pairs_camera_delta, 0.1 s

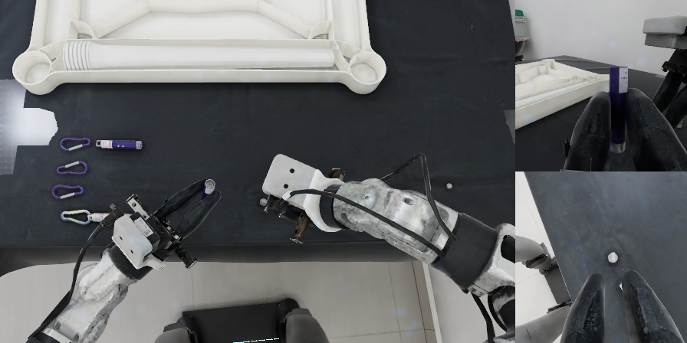R 35 44 664, -56 2 83, 36 -90 26, 12. L -67 28 597, 74 -67 7, 67 72 -19, 12. Camera 719, 3 -26 -96

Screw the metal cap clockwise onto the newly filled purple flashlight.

R: position x=+1 y=+3 z=+6 rotation rx=-0.3 ry=+0.2 rz=+0.0 grip=+1 | L: position x=+0 y=+0 z=+0 grip=-12
